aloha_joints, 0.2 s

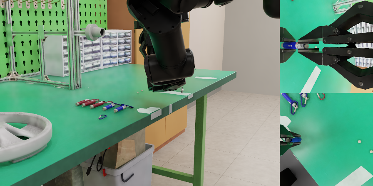R joints -68 -9 94 -89 -163 -31 -82, 408 68 120, 0 -1 -100, -63 -77 1, 7. L joints -46 52 -109 -103 55 -20 28, 407 70 62, 72 -59 -37, -63 -77 0, 13. Camera -173 1087 297, 51 -83 -22, -85 -53 0
[-0.804, 0.899, -1.900, -1.794, 0.967, -0.355, 0.495, 0.12, -1.184, -0.154, 1.638, -1.547, -2.847, -0.539, -1.429, 0.07]

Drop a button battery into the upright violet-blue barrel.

[-0.804, 0.899, -1.900, -1.794, 0.967, -0.355, 0.495, 0.00, -1.184, -0.155, 1.638, -1.546, -2.847, -0.530, -1.429, 0.21]
